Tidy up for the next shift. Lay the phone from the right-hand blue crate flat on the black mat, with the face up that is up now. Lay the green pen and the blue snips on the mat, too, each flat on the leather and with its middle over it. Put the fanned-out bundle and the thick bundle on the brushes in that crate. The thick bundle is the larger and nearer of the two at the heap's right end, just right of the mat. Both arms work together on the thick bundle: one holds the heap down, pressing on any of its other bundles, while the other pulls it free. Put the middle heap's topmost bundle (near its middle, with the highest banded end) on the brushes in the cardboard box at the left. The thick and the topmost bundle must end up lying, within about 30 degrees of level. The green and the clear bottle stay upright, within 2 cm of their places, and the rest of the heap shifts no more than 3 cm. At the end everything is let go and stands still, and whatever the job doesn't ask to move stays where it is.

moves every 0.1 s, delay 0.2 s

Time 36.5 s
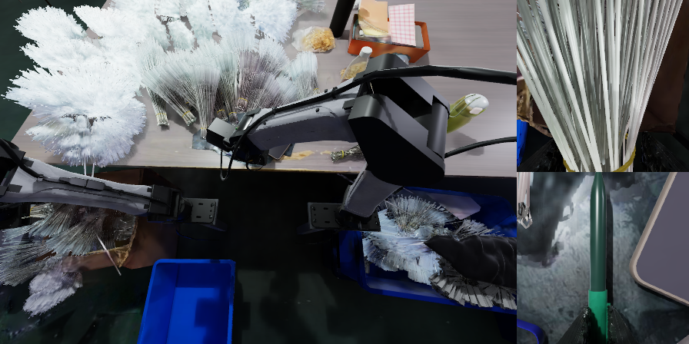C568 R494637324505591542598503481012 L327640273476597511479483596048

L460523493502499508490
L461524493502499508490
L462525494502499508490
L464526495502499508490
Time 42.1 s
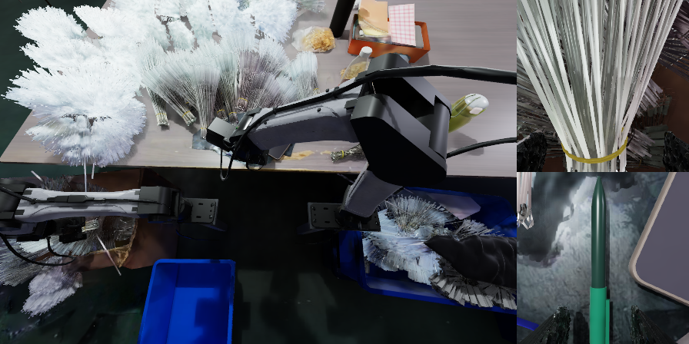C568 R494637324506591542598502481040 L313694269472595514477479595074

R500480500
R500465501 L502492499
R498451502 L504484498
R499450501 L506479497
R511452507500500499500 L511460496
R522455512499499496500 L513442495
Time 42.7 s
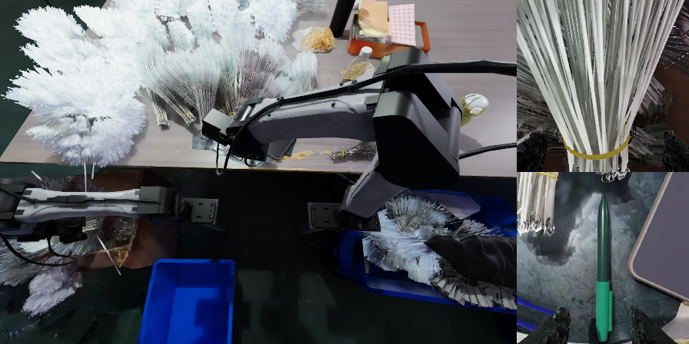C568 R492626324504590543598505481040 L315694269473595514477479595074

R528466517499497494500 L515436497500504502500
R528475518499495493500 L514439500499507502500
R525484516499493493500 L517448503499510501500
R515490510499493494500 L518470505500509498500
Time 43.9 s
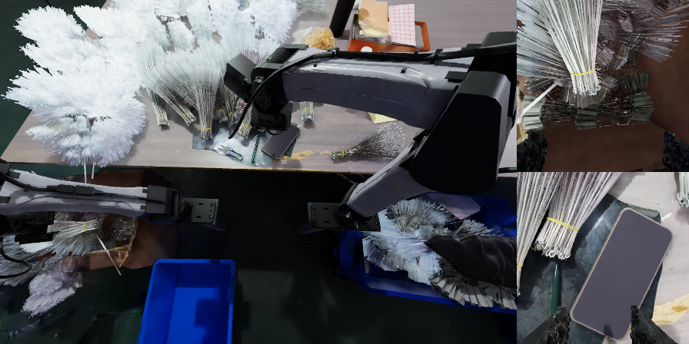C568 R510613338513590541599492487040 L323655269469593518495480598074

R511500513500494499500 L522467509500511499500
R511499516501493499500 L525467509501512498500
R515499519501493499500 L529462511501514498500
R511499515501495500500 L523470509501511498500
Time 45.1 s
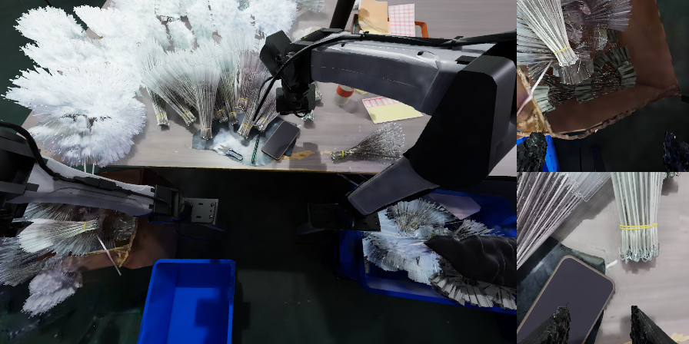C568 R528613351519589541598481495040 L338626274473593525522481596074

R507502517501493500500 L521464517501513502500
R506503518500493499500 L526466521501515501500
R507504519500493499500 L528466523501516500500
R509506521501494499500 L531462527501517501500
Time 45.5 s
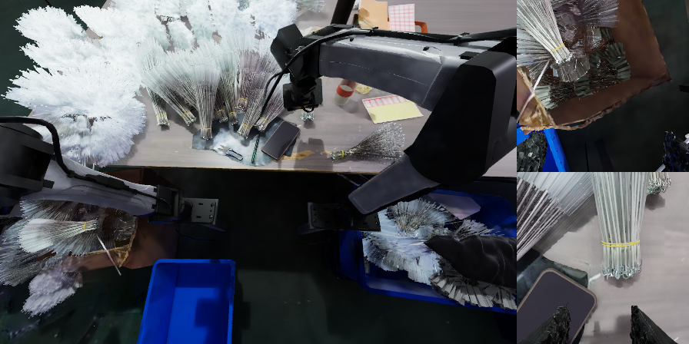C568 R533613355521589541598478498040 L343616276473592527531482593074

R507507523501494500500 L533461528501517502500
R503508520501494501500 L529471524501514501500
R502511520500495501500 L531473524501514500500
R501512520500495502500 L533475526500515500500
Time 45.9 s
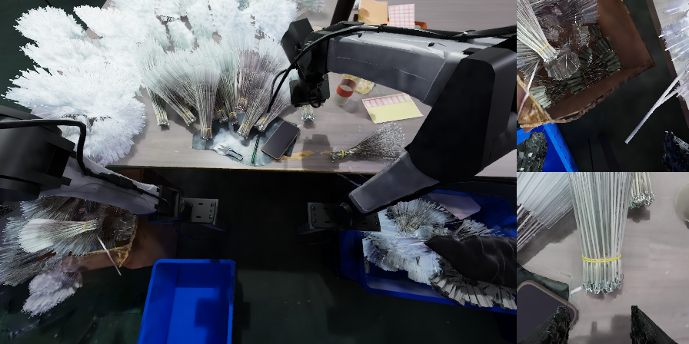C568 R539613359522588542597475500040 L350606282473592530543484589074

R500515520500496502500 L538473530500516500500
R499516519501497503500 L541471532501517501500
R495516517501497503500 L543474532501516501500
R494517515501497503500 L544479531501516500500
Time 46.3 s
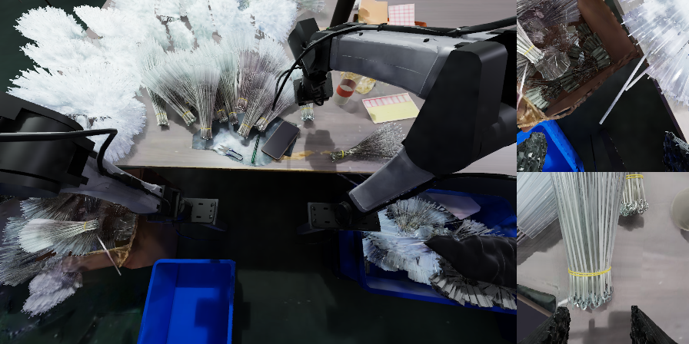C568 R541615362522588541597475502040 L358599288475591532554485583074

R495518513500497503500 L545484532500516499500
R496518511500497502500 L546489532500515498500
R496516510500497502500 L548493531500515497500
R495515508500497502500 L548495529500514497500
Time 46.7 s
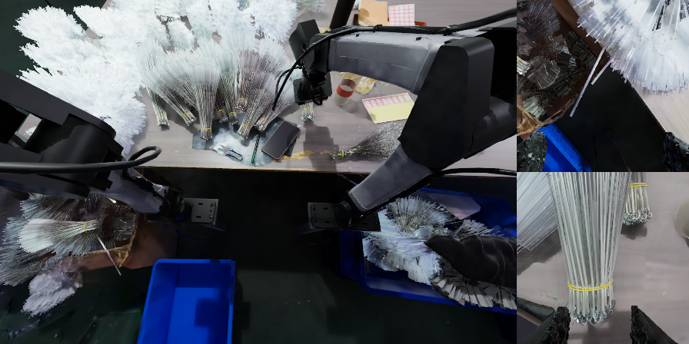C568 R541617365522588542597475502040 L368592298476590536566488574074

R495513508500498502500 L547496528499512497500
R495512507500498502500 L546496528499511497500
R495512506500498502500 L545497526498510497500
R496512506500498502500 L544499523497509497500
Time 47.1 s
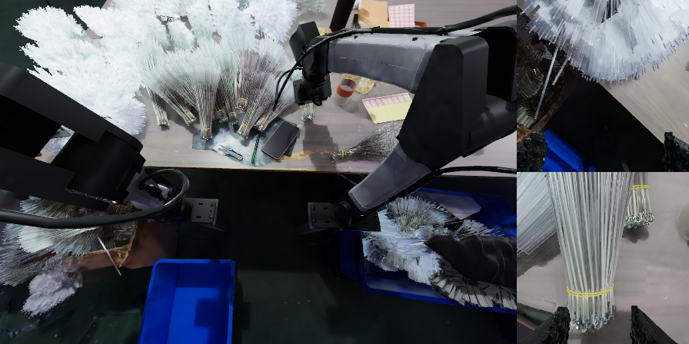C568 R541618365521588542597475503040 L381588309481590540578489562074

R496511506500498502500 L543500521497508498500
R496509505 L542501519496507498500
R497505503 L541501518496506499500
R498502502 L539501518496506499500
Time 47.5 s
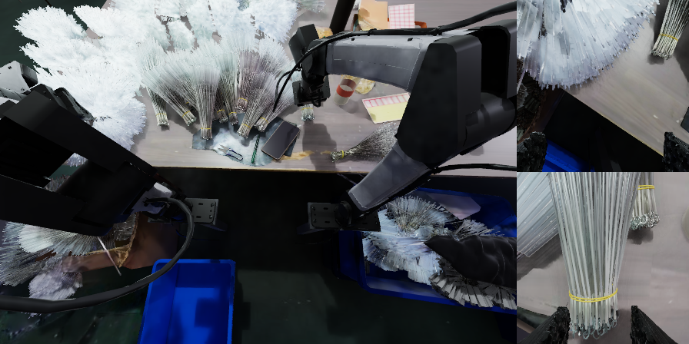C568 R541621366520588542597476504040 L393586319486589543586489550074

L539502518495506499500
L537503517495505500500
L536502517496505500500
L534501517497504500500
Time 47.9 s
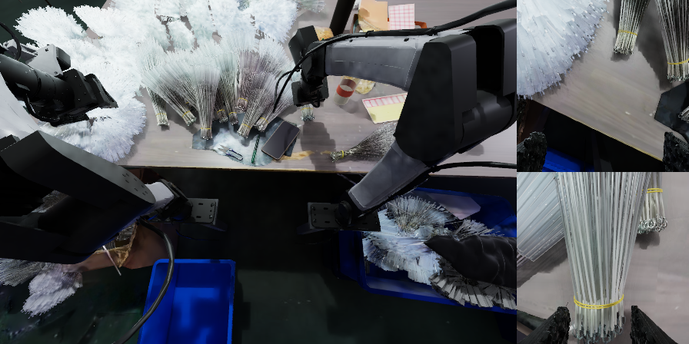C568 R540621367519588543597477504040 L407585328492590544592489538074

L533500518498503500500
L532499520499503500500
L531499523499503501500
L529498526500503501500
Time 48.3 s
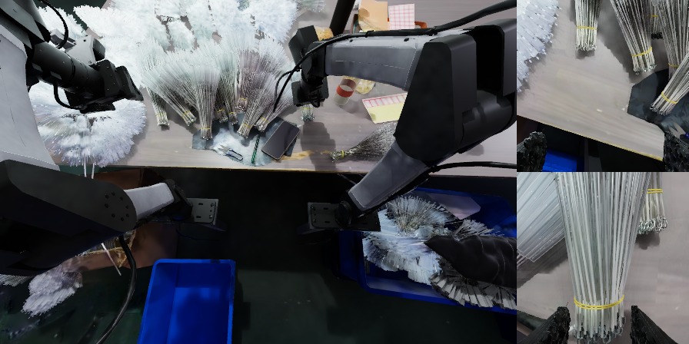C568 R540621367519588543597477504040 L420585334500591542595487527074

L528497530501504502500
L528496531502504502500
L530496532503504502500
L531497532504504501500
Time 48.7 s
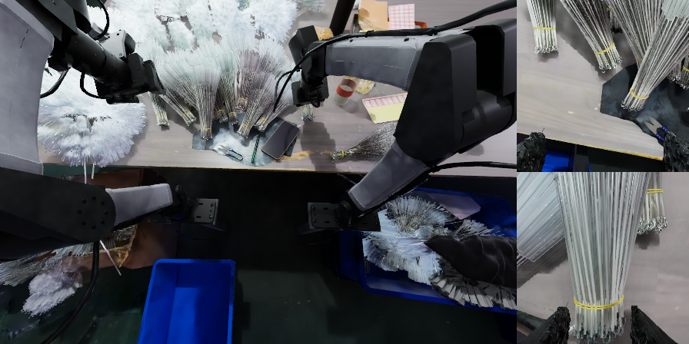C568 R540621367519588543597477504040 L432586340506592539597486518074

L531497532504504501500
L532497533504505501500
L533496534504505501500
L534497534504506501500
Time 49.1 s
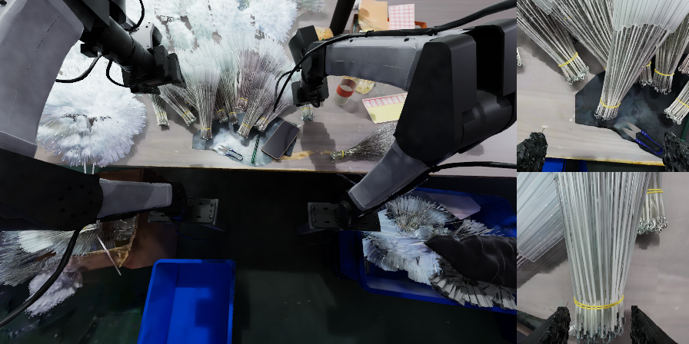C568 R540621367519588543597477504040 L444587348511592538598485509074

L535497533504506501500
L535498533504506501500
L536498533504506501500
L536499533505506501500
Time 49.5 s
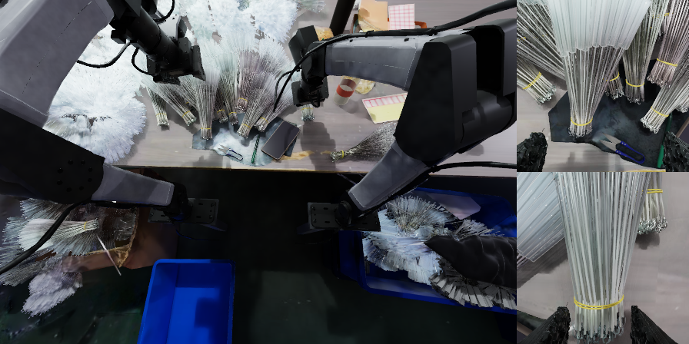C568 R540621367519588543597477504040 L456588356516592537599483500074

L537500533505507501500
L538500532504508500500
L538501533504509500500
L538502531504510499500
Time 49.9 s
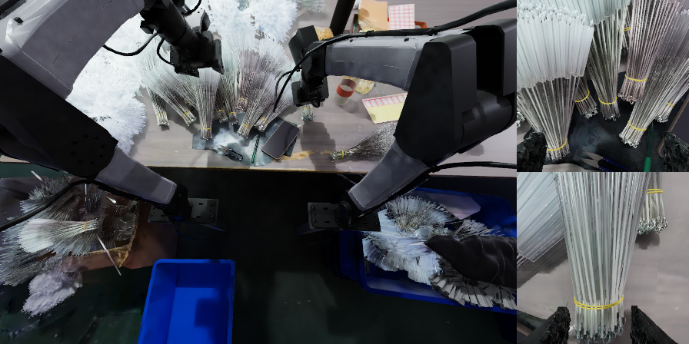C568 R540621367519588543597477504040 L467589364520591536598483490074

L535505528504508500500
L533506525503507500500
L530507522503506500500
L527508520503504500500
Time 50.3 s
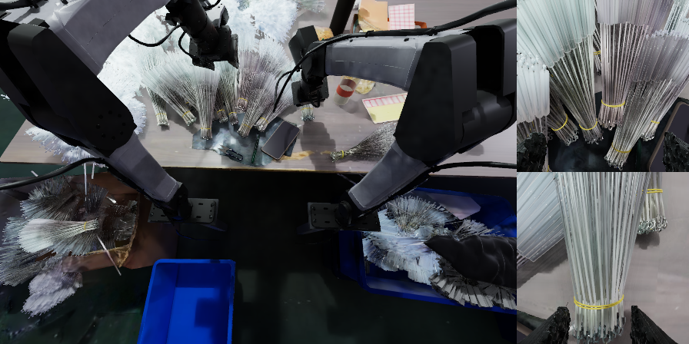C568 R540621367519588543597477504040 L476591371522591535597483484074

L522510516503503500500
L519511515503502500500
L514507513503501500500
L513508512503501500500
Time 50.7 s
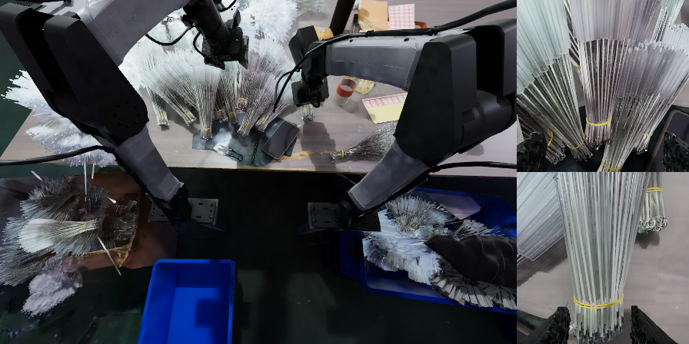C568 R540621367519588543597477504040 L481594375523591535597482481074

L512509511
L512509510
L512512509
L511514508
